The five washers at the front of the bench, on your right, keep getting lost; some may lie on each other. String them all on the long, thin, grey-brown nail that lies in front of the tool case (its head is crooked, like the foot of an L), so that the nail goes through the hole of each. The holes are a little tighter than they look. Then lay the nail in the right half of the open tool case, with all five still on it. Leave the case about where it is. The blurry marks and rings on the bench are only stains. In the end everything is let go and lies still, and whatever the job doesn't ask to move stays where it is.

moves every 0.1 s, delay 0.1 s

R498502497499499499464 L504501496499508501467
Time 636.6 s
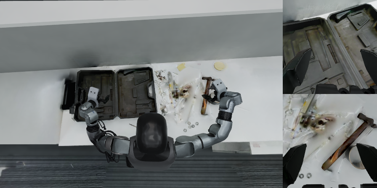C570 R594714326471583547589505546082e586684266 L439717329530558576594497465082e434710263

R496504493499498499464 L508502493498517501467
R493506488499496498478 L513504487496530502480
R491504486499494497500 L517504485496538503500
R489503486500493497500e505492482 L519504482496543504500
R488503487500494497500e504490482 L520505481496545504500e490474501
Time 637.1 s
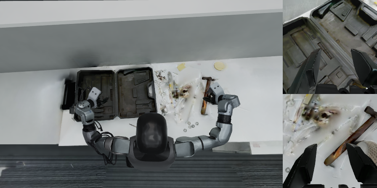C570 R592718321472586542587504550047e587685262 L443718324553562558575497434050e431705261

R485505487500493498500 L519506480497545505500e489467504
R485505488500493498500 L519505480498545505500
R488504486499493497500 L520506480498544503500
R489504486499494497500 L519506480498544503500
R490504486500494497500 L516507478499543504500
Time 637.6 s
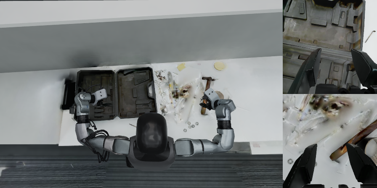C570 R587722313472589536582502558047e589684254 L452719316570570512516500401050e428690265

R490505486500494497500 L513517472495541504500
R490506486499494497500 L509521469494543507500
R490505486499494496500e500498488 L507522466494546509500
R491506485499494496500e500497487 L503521465496549511500e531467540
R490506485499494497500 L497516466500549513500
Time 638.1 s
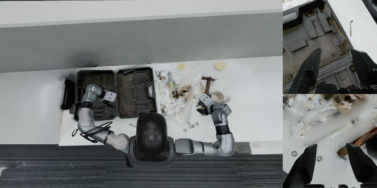C570 R583726306474592529576501565047e589684249 L462721309562573472456503410050e433675278

R489506486500494497500 L498511471503546510500
R489507486500494497500 L504510477503541505500
R490508485499494496500 L511506482506544504500
R492507485499494496500 L513504485508544503500e510499509
R493508484498495496500 L514504486508545502500e510499508
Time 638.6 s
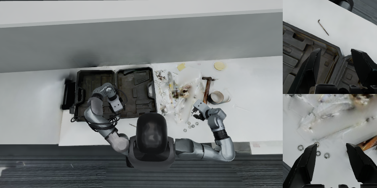C570 R577730298474594524569500573047e589685244 L464725298523580444409498459050e443668288

R493509484498495496500 L515504488509545501500
R493509484498495495500 L515504489509545500500
R492510483498495496500 L515504489509545499500
R492510483498495496500 L515504489509545497500
R492510483498495496500 L516504489509545497500
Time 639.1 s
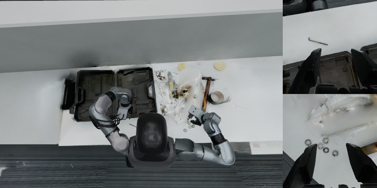C570 R573734291477596518562500579047e588685239 L470728291487585449403500524050e449668292

R492510483498494496500 L516504490508545496500e521495510
R492511482498494496500 L516506490507544495500e522497510
R492511482497494496500 L515508492507544494500
R491511482497494496500 L515509493506544493500
R492512482497495496500 L515511494505544493500
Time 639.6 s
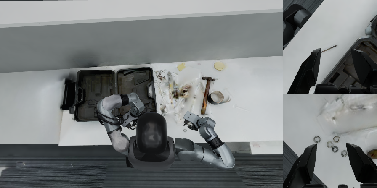C570 R569738284481597513554499584047e587685236 L477731285467590473440502580050e457668297

R492514481497495496500 L514513496505544493500
R494515484497495497500 L513515497504544492500
R495515486496495497500 L512517499503544492500
R497516489496496497500e502494506 L512519501502544492500
R497517489497496497500 L511520502502545492500
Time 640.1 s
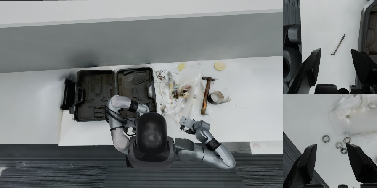C570 R566743279485599509546499589047e587684236 L482738281467594496502505600050e466676301

R497516489496497498500 L511521502502533494500
R497514491497498499500 L510522502502521496500
R498510492497499500500 L509518503502508498500e512510500
R499509491497500500500 L506514503502503499500e509503500
R500505494 L504508503
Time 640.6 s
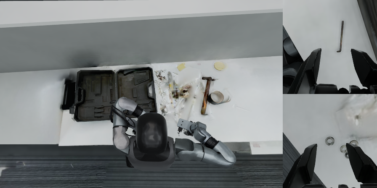C570 R565748276488599506542500591047e588683239 L486747279474596507539504592050e472687302

R500504495 L502504503
R501502496 L501501502
R500502496
R500502496
R500502497
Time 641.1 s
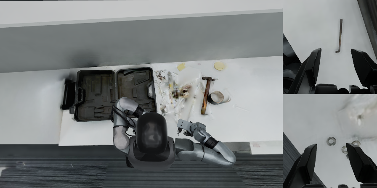C570 R565749276488599506542500591047e588684239 L487748280475596508539503592050e473687302

R501502496
R501502496
R501502496
R501501497
R501501497
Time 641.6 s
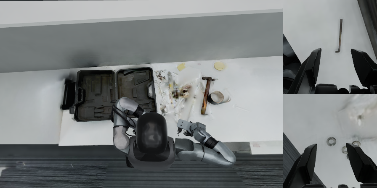C570 R565749276488599505542500591047e588684239 L487748280475596508539503592050e473687302

R501501497
R500502497
R500502497
R500502496
R501502495
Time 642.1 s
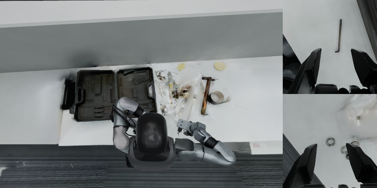C570 R565749276488599506542500591047e588684239 L487748280475596508539502592050e473686302

R501502496
R501501496
R501501497
R501501497
R500502497
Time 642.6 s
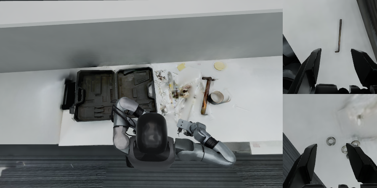C570 R565749276488599506542500591047e588683239 L487748280475596508539502592050e473686302

R500502497
R500502496
R501502495
R501502496
R500501497
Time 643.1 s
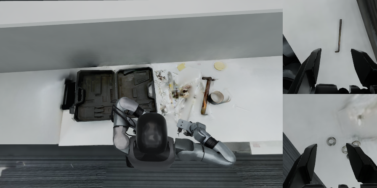C570 R565749276488599505542500591047e588684239 L487748280475596508539502592050e474686302

R500501497
R501502496
R500502496
R500501497
R500501497
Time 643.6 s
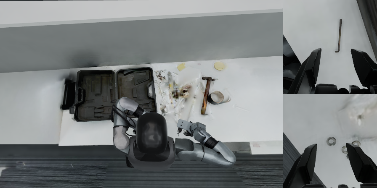C570 R565749276488599506542500591047e588684239 L487748280475596508539502592050e474686302

R501502496
R500502496
R501504496498500500488 L501503501500500500469
R502506496498500500488 L502506502500500500469
R504510495498500500494 L503511502500501500482
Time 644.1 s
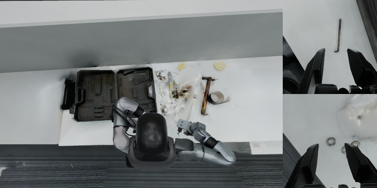C570 R565749276488599505542500591039e588684239 L487748280475596509539502592029e474687301

R505513495 L504515502
R505514495 L504516502
R504515494 L504516504e505507499
R503513495 L502514503e505502499
R501511495 L501512502
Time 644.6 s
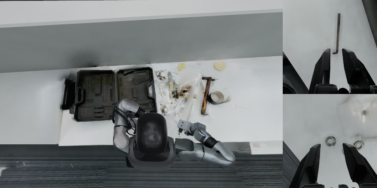C570 R567754276488599505541501591036e588685239 L489755281475596509540502592019e475692301

R500509495 L500510501
R500508495 L500508499
R500508495 L500507499e504498500
R500508496 L499506499e505495501
R499506495 L499505499
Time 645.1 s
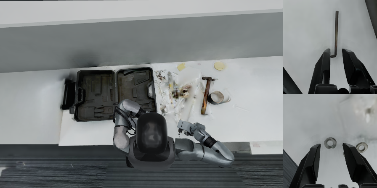C570 R567757276488599505541500591036e588686239 L489758282475596509541502591019e476692301

R499504495 L499505499
R499503495 L499504498
R499503495 L499504499
R499503494 L499504498
R499503494 L499504498
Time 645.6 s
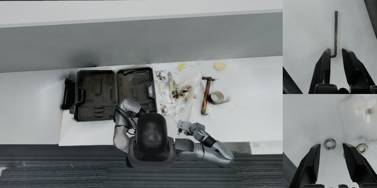C570 R567757276488599505541500591036e588687240 L489758282475596509542502591019e477691301

R499503494 L499504498
R499503495 L499504498
R500503495 L499504498
R500503494 L499504498
R499503494 L499504498
R499503495 L499504498
R499503494 L499504498
R499500495 L499503498
R498497495 L499502498
R498498496 L499502498
R498500496 L499502498e504494501
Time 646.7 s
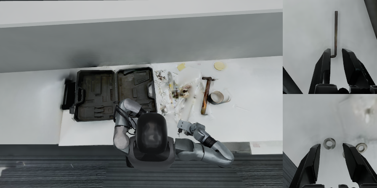C570 R567756276489599506541500591036e588686239 L489758282475596509542502591019e477690301

R498504495 L499502498e505492501
R498505494 L499502499
R499505494 L499502498
R500504494 L499502499
R500503495499501500475 L499502499500500500482
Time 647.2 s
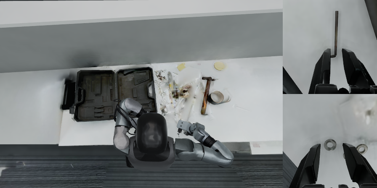C570 R567757276488599505541500591036e588687240 L489758282475596509541502591019e478688301

R499502495499500500475 L500502499500500500482
R499502495499500500486 L499502497499499500494
R499502495499500500491 L499502497
R499502495498500500491 L499502497
R499502495498501500491 L499502497
R499499495499501502490 L499492497499496501498
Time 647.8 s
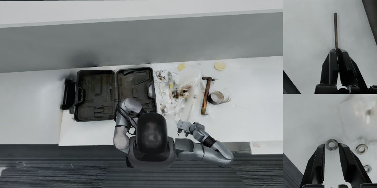C570 R567757276489599505541500591021e588687239 L489758282475596511541501591004e479687301

R499497494499501503490 L499483497499493502498
R498492497500501506490 L501477498500480506498
R498490499501502507490 L505478498500468509498
R498488500501502508490 L509481499500460511498
R496487502501502508490 L511482500499458512498
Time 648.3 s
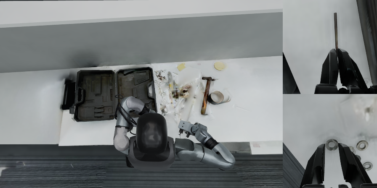C570 R567754275483598506543502590021e587684236 L490750284467594506518500598004e482679301

R495486503502502509490 L514483501497457511498
R494486503502503509490 L515483502495456511498
R494486503501503510490 L516483503494457510498
R493485504501503510490 L517483504494457510498
R493485504501503510490 L519484504492457509498
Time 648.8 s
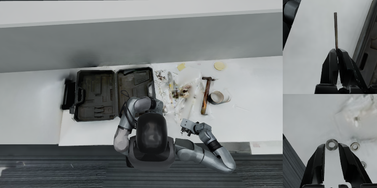C570 R565748277472595509545504589021e586683232 L496743286454586479458500591004e490673297

R493485503501503510490 L520485505492457508498
R493486503501503510490 L523487507491457506498
R494486503501503510490e498497495 L525488507491456505498
R494486503501503510490e499497496 L526489508490456504498
R493485503501503510490 L526489508490458504498
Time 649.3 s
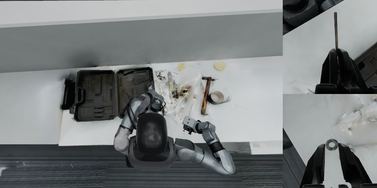C570 R562742280459590513546508588021e586684230 L504738287468576443413500550004e491679298

R493485504501504511490 L527492508489458502498
R493486503500504511490 L527494508488458502498
R494485504501504510490 L528496509487458500498
R494485504501503510490 L530495510488458499498
R494485504501503510490 L530495510489458497498e474501505
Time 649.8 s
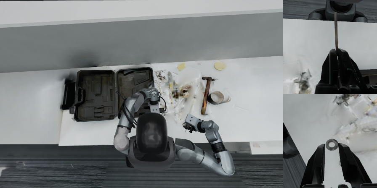C570 R559735282447583517548512587021e585684229 L514736289507564423401499490004e484682300

R494485504501503511490 L529495508489459496498e471499505
R493485503501504511490 L527497509490460494498
R493485504501504511490 L530496505490462493498
R493485504500504510490 L528498506491461492498
R494486504500504510490 L528499505491460491498e473505499
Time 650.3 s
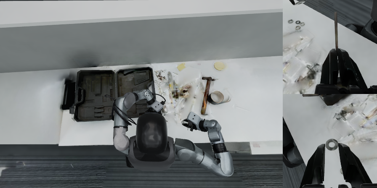C570 R556729285437574522549517586021e585686229 L527735292557550435425499434004e473682302

R494488504500503510490 L527502506493459490498e472512498
R493490504500503510490 L526504503495461489498
R493493504500503509490 L525503500498469490498
R492495503499503508490 L520503501499474491498
R493497503499503507490 L516501501500485494498e498517498
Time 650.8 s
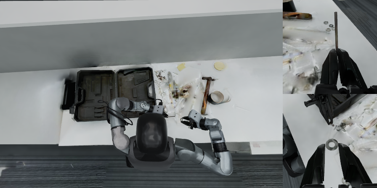C570 R553724288429565525549520585021e585687230 L538738294590536475474498403004e465686301

R494498502499503506490 L514501499500494496498e501514498
R496499501499502504490 L510499501
R497500500499502503490 L506498502
R498500499499502503490 L502497501
R499501499498501502490 L502497500
